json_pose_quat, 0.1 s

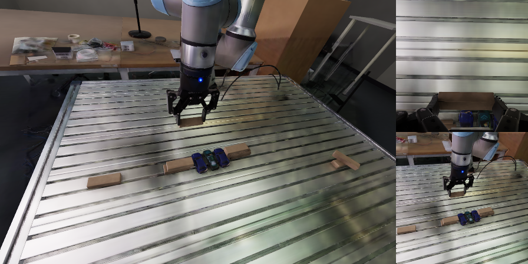R 355 -149 94, 7 0 -100, -1 100 0, 75. Camera 688 -270 415, -64 29 -72, 29 95 12
{"arm": {"position": [0.355, -0.149, 0.094], "rotation": [0.033, -0.003, 0.999, -0.002], "gripper": 0.075}}

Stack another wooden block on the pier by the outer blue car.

{"arm": {"position": [0.397, -0.174, 0.092], "rotation": [0.239, -0.007, 0.971, 0.002], "gripper": 0.035}}
